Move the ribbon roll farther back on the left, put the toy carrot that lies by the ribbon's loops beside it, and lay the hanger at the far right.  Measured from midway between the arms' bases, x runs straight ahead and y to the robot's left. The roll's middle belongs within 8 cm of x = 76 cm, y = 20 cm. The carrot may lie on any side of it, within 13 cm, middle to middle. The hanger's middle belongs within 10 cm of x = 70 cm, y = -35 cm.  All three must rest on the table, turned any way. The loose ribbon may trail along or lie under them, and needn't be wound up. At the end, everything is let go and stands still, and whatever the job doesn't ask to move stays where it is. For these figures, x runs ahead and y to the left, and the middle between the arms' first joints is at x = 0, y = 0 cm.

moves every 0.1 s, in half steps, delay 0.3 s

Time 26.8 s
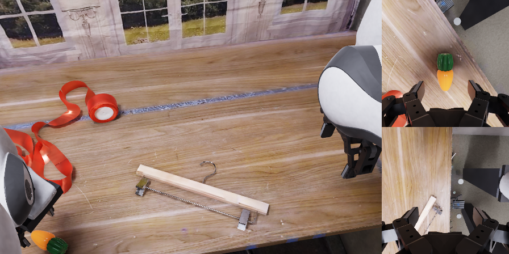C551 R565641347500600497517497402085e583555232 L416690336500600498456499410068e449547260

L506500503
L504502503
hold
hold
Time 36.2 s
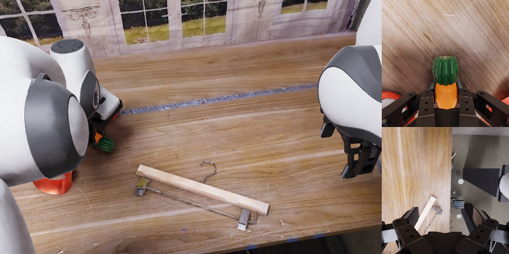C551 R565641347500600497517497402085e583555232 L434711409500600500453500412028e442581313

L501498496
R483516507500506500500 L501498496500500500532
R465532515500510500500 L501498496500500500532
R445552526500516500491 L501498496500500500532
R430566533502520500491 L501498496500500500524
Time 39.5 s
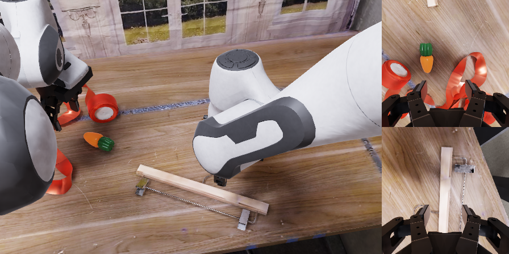C551 R518685367501600499470499405052e566549289 L424673398498600501455500411060e444560291

R482512513 L503492482497504493500
R482508513 L505494485497504493500
R484508512 L507496485497504495500
R484508512 L508494487497506495500
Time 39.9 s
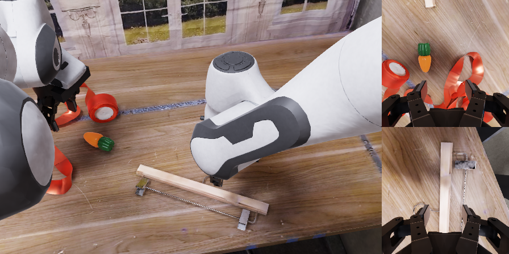C551 R517687367500600499468499405052e566550291 L423672397498600501455500411060e444559289

R486508510 L506494489497504495500
R491506507 L505494493
R495504503 L503496496
hold
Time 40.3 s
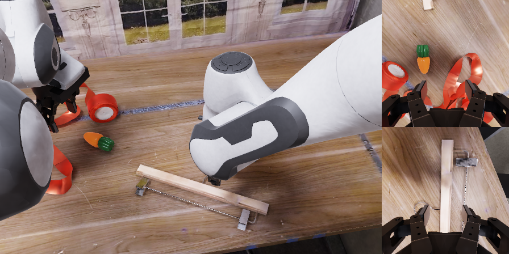C551 R515687368500600500468500405052e566550292 L423671395499600500454500411060e444558289

hold
hold
R502496500
R502496500
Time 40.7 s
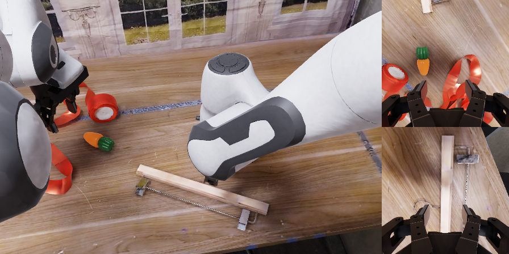C551 R514688369500600500468500405052e565551294 L424671395500600499453500412060e444558288

R502498500
R502498498
R504498499
R504498499
R504498499
R504498499
R504498499
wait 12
R496524501500502500500
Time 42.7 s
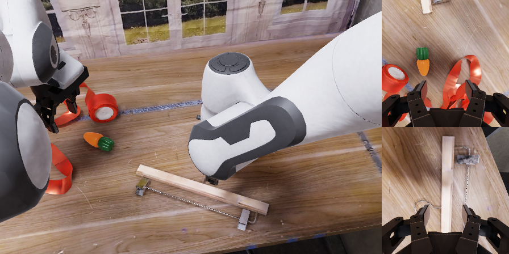C551 R515688369500600500468500405052e565551294 L424671394500600499453500412060e444558288

R491548505
R489576506500506500500
R484594510498506502500
R482598509498506502500
R482590511497506504500
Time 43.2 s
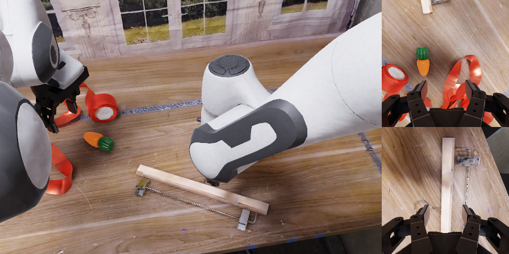C551 R515690369501600501468501405052e565552296 L424671394500600499453500412060e444558288

R481572515499506504500
R481556517
R481546519
R481538519
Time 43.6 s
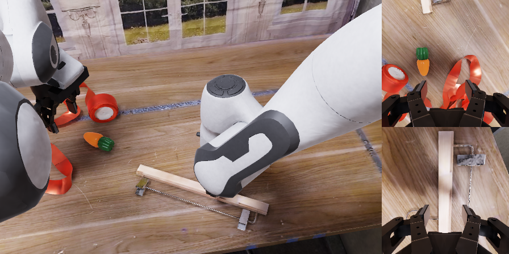C551 R515701368501600500467500406052e563555303 L424671394500600499453500412060e444558288

R481536519
R483536518
R483536518
R485536516
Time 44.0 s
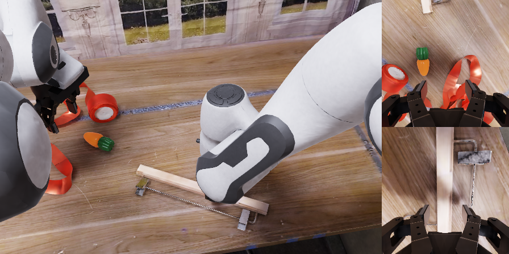C551 R515706368501600500466500406052e561558307 L424671395500600499453500412060e444558288

R485532516
R483526516
R483520518
R483518518
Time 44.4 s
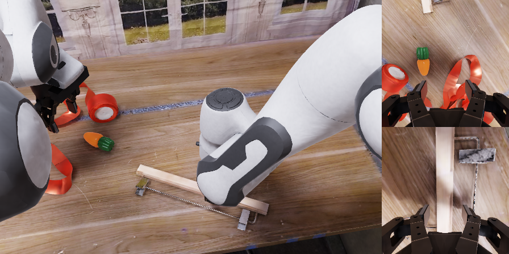C551 R515709368501600500466500406052e561559309 L424671395500600499453500412060e444558288

R485516518
R485516516
R488516512
R491512509
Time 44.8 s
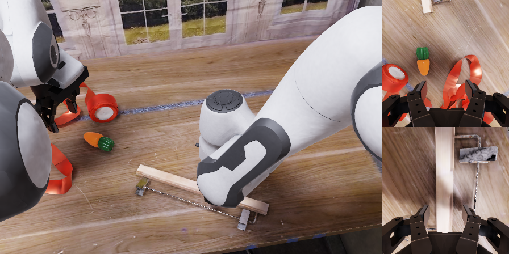C551 R515710368501600500466500406052e560560311 L424671395500600499453500412060e444558288

R495508505
hold
hold
R502494498
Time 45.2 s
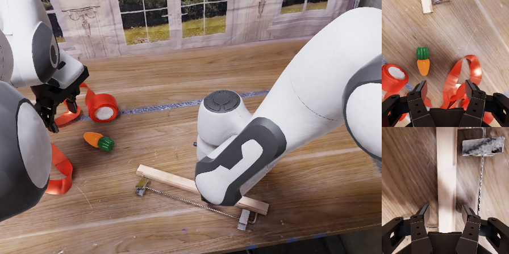C551 R513712370500600500465500406052e559561313 L424671395500600499453500412060e444558288

R502494498
R502494498
R502494498
R502494498
R502494498
R502494498
R503496496
R503496496
R503498494
R503500494
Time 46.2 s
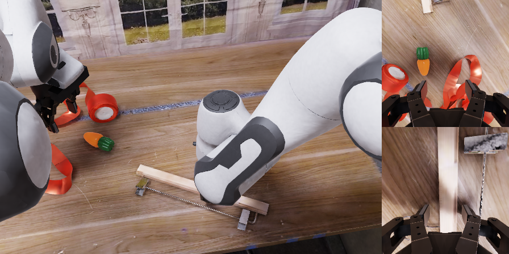C551 R513712370500600500465500406052e559562313 L424671395500600499453500412060e444558288

R503500494
R503500494
R503500496
hold
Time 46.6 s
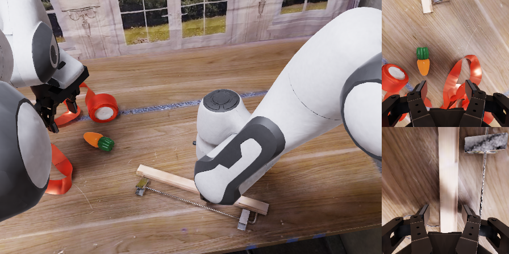C551 R513712371499600500465500406052e559562313 L424671395500600499453500412060e444558288

hold
hold
hold
R500500500498500500460
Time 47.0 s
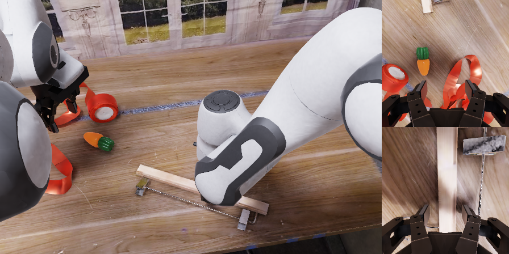C551 R513712370500600500465500406052e559562313 L424671395500600499453500412060e444558288

R500500500498500500460
R500500500498500500460
R500500500498500500460
R500500500498500500469
R500500500498500500473
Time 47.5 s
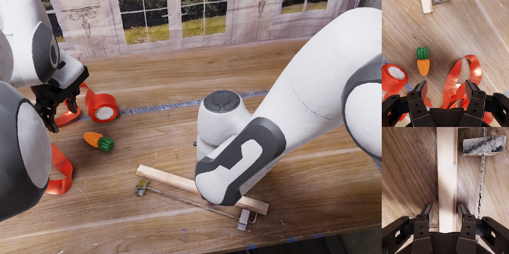C551 R513712370500600500465500406036e559562313 L424671395500600499453500412060e444558288

R500500500498500500473
R500500500498500500473
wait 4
R500478502
R500454502
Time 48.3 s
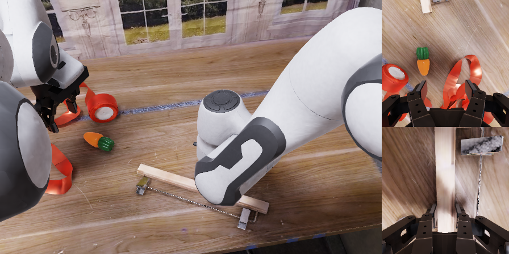C551 R513712370500600500465500406027e559561313 L424671395500600499453500412060e444558288

R517422523
R532394542
R551408563
R561434573
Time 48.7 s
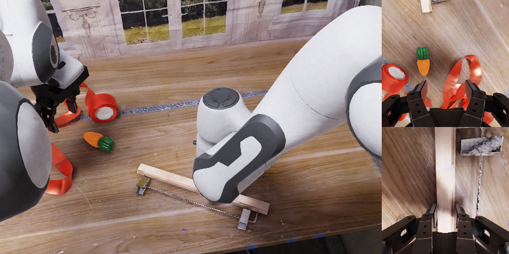C551 R513709369500600498464498407027e560560311 L424671395500600499453500412060e444558288

R565466573
R544490552
R544502554
R545506562
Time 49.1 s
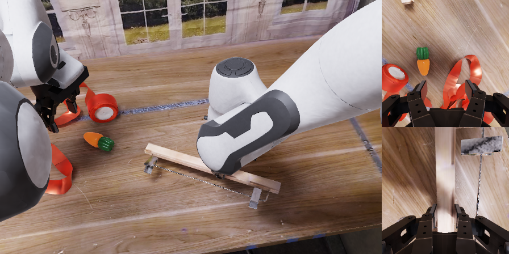C551 R520697378500600499464499407027e565556305 L424671395500600499453500412060e444558288

R551508575
R538508563
R542510568
R543510572
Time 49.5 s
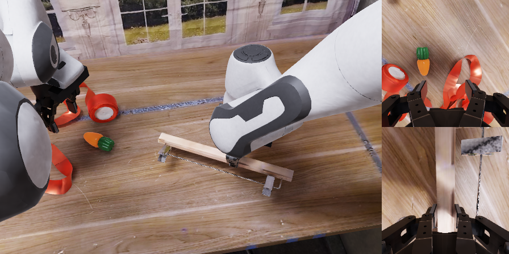C551 R528695385501600499464499407027e568556306 L424671395500600499453500412060e444558288

R550510579
R538510565
R541512570
R545512572
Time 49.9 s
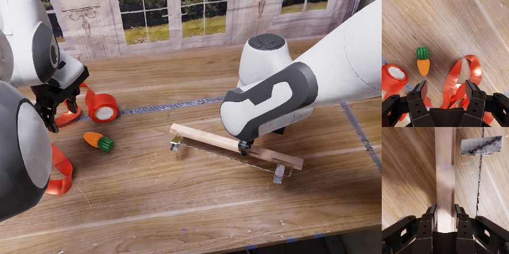C551 R536695393500600499464499407027e570558310 L424671395500600499453500412060e444558288

R552510581
R542510568
R545512572
R547512574
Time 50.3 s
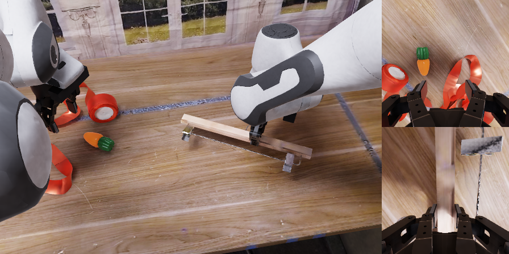C551 R543695401500600499464499407027e572560314 L424671395500600499453500412060e444558288

R553512584
R541512570
R545512572
R549514575
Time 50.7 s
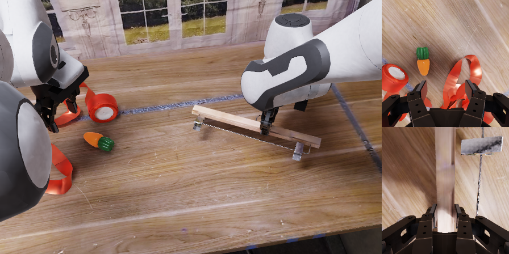C551 R551695409500600499464499407027e574563318 L424671395500600499453500412060e444558288

R555512584
R543512570
R547512574
R548514577
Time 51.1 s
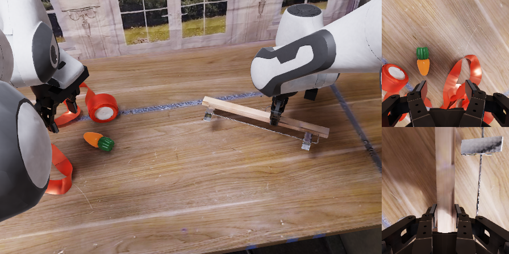C551 R558695418500600499464499407027e576566322 L424671395500600499453500412060e444558288

R557512586
R543512572
R549516575
R550518579
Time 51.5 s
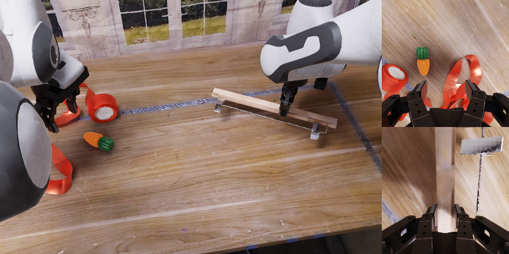C551 R566695426500600499464499407027e579570326 L424671395500600499453500412060e444558288

R559518587
R545516572
R540536565
R531552558
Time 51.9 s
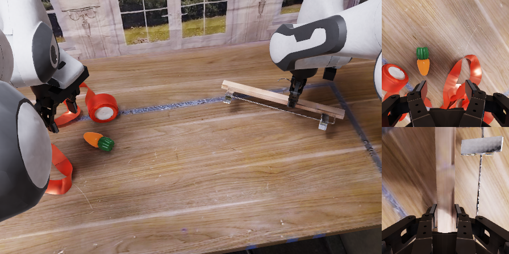C551 R573695434500600498464498407027e581575331 L424671395500600499453500412060e444558288

R526562553
R525562549
R522550542
R517542535
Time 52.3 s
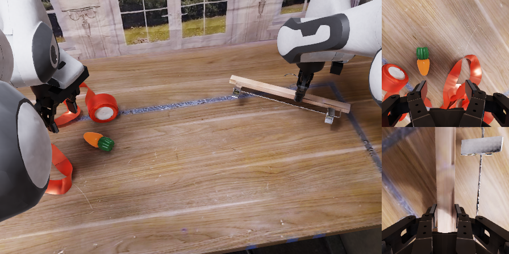C551 R579698441499600498464498407027e583581335 L424671395500600499453500412060e444558288

R511536530
R508530526
R506530523
R507528521505498497490
